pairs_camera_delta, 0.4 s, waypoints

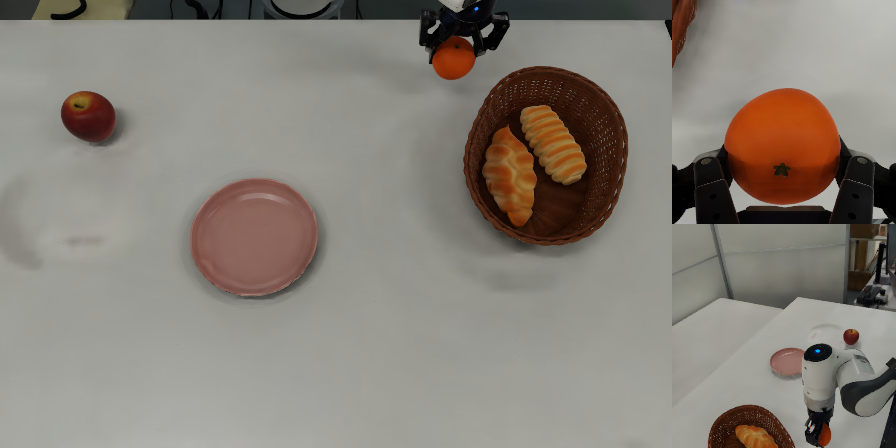R 202 -289 885, -3 41 91, -100 -6 0, 66. Camera 751, 3 -42 -91

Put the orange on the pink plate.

position x=-104 y=+104 z=-50 rotation rx=-0.2 ry=-0.9 rz=-2.5 grip=-40
